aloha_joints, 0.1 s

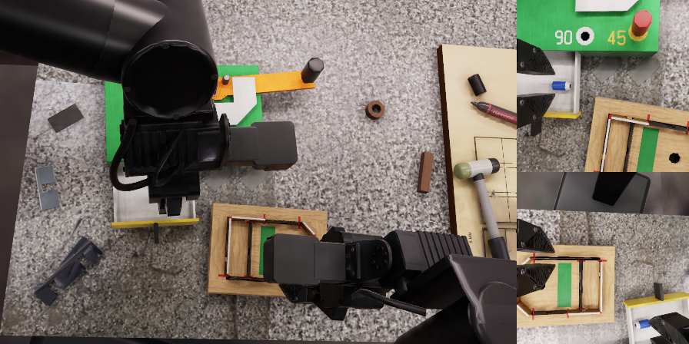R joints -36 -55 70 -139 18 58 69, 257 -105 65, -7 25 -96, 96 27 0, 13. L joints -86 29 -106 -105 112 67 35, 316 83 47, 0 0 -100, -92 -40 0, 22. Camera 142 55 866, 28 -9 -96, 30 -94 18
[-1.495, 0.512, -1.859, -1.831, 1.948, 1.175, 0.604, 0.21, -0.621, -0.952, 1.218, -2.425, 0.316, 1.020, 1.208, 0.12]

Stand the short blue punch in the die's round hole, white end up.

[-1.486, 0.510, -1.862, -1.828, 1.940, 1.171, 0.601, 0.21, -0.621, -0.952, 1.218, -2.425, 0.316, 1.020, 1.208, 0.12]
